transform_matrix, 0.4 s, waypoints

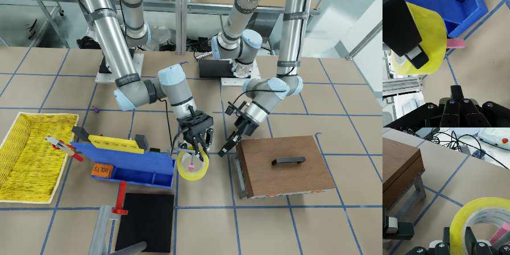R 638 93 202, 59 38 -71, 54 -84 -1, 22. L 616 165 177, 55 -57 -61, -55 31 -78, 0. Camera 860 13 813, -48 5 -87, 1 100 5
right matrix: 0.601 0.536 0.593 0.638 0.375 -0.844 0.383 0.093 0.705 -0.008 -0.709 0.202; gripper: 0.022
left matrix: -0.631 -0.548 0.549 0.616 -0.763 0.310 -0.568 0.165 0.141 -0.777 -0.613 0.177; gripper: 0.000

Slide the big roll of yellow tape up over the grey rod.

right matrix: 0.599 0.535 0.595 0.639 0.374 -0.845 0.383 0.092 0.708 -0.007 -0.707 0.284; gripper: 0.000
